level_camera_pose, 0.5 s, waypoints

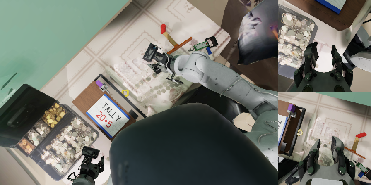R 56 863 283, -63 71 32, 45 0 89, 36. L -198 963 -158, 12 86 50, 97 1 -25, 42. Camera 1054, 0 99 16, 100 0 0
R514716321437571532545500589036 L450741211512586550597501475042

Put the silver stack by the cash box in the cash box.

L461751202512581558598500480042
